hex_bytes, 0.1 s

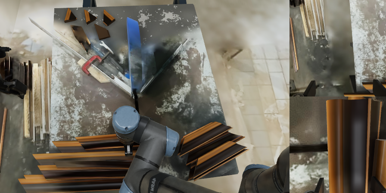R -22 908 169, 0 100 0, 9 0 -100, 74. L -407 705 269, 0 100 1, 100 0 3, 88. Camera 939, 5 93 37, 100 -5 0

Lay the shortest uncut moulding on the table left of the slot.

8008008008008008009C5800800800800800800000
